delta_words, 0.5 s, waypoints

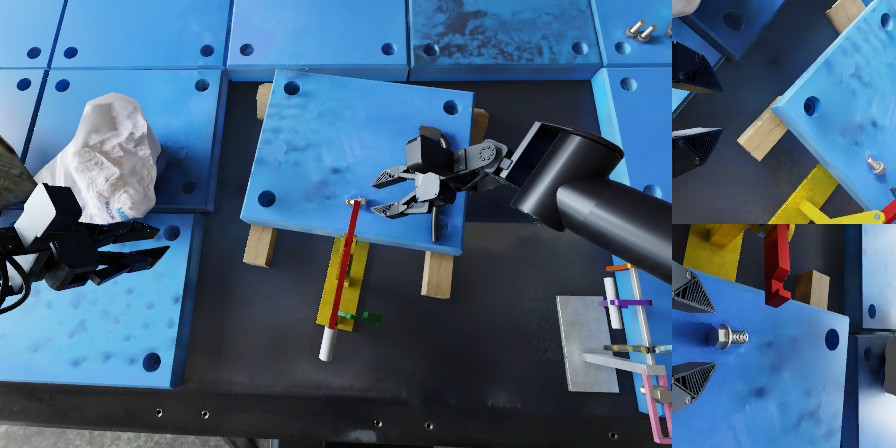R 63 666 223, -68 74 4, 5 -1 100, 46. L -339 575 113, 41 87 29, 58 0 -82, 33. Camera 764, -4 97 24, 100 4 0

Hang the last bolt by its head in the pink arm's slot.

R left 35 down 26 cw 2 close 1 L right 0 open 1
